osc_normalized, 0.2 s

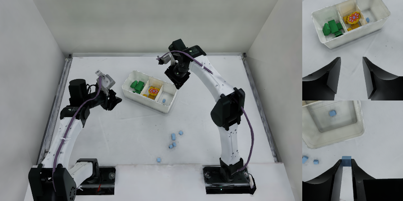R 395 -97 170, 22 20 -96, 76 -65 4, 15. L 305 193 217, 61 -71 -36, -75 -66 2, 41. Camera -173 42 969, 52 -1 -86, -1 -100 0

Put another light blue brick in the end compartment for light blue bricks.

[0.093, 0.173, -0.239, -0.007, 0.008, 0.179, 1.00, 0.000, 0.000, 0.000, 0.000, 0.000, 0.000, 0.15]
